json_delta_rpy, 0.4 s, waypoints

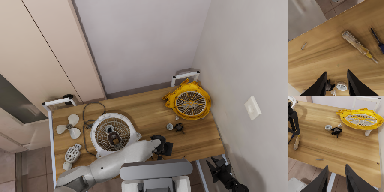R 259 -304 170, 80 37 -47, 43 -90 2, 27. L 346 -91 93, 5 -22 -97, 30 93 -20, 32. Camera 60 27 1429, 42 -2 -91, -8 -100 -1

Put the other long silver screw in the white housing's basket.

{"right": {"position": {"x": 1.8, "y": 3.3, "z": 0.6}, "rotation": {"roll": 0.5, "pitch": -0.2, "yaw": 0.0}, "grip": 0.31}, "left": {"position": {"x": -20.0, "y": -78.3, "z": -30.1}, "rotation": {"roll": 5.7, "pitch": -6.5, "yaw": -15.1}, "grip": 0.30}}
